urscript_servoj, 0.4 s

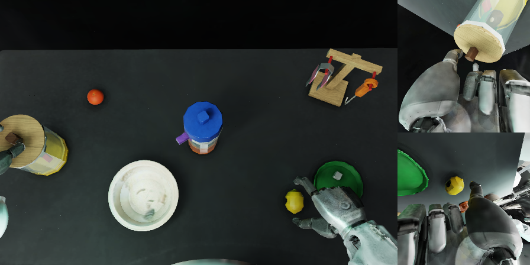R joints -40 -52 98 125 -132 4 -4, 283 -236 53, 15 30 -94, -99 12 -12, 79, tips -64 -46 200, -63 -140 201, -26 -72 102, -8 -80 92, 10 -87 83. L joints 162 -59 -110 116 -24 -48 -8, 434 421 191, 50 -31 -81, 52 86 -1, 44, tips -48 72 195, -48 126 195, -23 77 100, -6 82 91, 13 89 80. Camera 243 18 951, 24 -1 -97, -3 -100 0
servoj([-0.6899, -0.9023, 1.7070, 2.1812, -2.3119, 0.0688, -0.0780]) # right
rq_move(42) # right
set_thumb([-0.064, -0.046, 0.200]) # right
set_index([-0.063, -0.140, 0.201]) # right
set_middle([-0.026, -0.072, 0.102]) # right
set_ring([-0.008, -0.080, 0.092]) # right
set_little([0.010, -0.087, 0.083]) # right
servoj([2.8339, -1.0327, -1.9115, 2.0293, -0.4200, -0.8385, -0.1427]) # left
rq_move(141) # left
set_thumb([-0.048, 0.072, 0.195]) # left
set_index([-0.048, 0.126, 0.195]) # left
set_middle([-0.023, 0.077, 0.100]) # left
set_ring([-0.006, 0.082, 0.091]) # left
set_little([0.013, 0.089, 0.080]) # left

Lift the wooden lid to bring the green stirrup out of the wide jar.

rq_move(34) # right
servoj([2.7493, -1.0182, -1.8771, 2.0105, -0.3710, -0.8741, -0.0866]) # left
rq_move(143) # left
